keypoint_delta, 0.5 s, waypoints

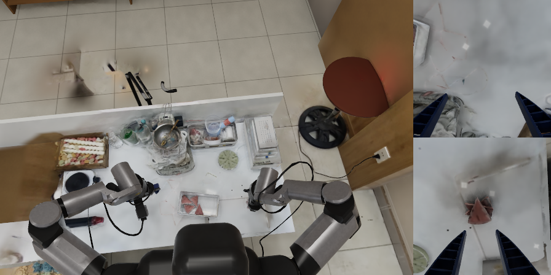R 207 1262 224, 0 100 0, -19 0 -98, 45. L -273 1210 235, 0 100 0, -95 0 -33, 102. Camera 1347, 0 92 39, 100 0 0

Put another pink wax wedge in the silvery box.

R523543500497500507505501496 L500500500496500498504500501
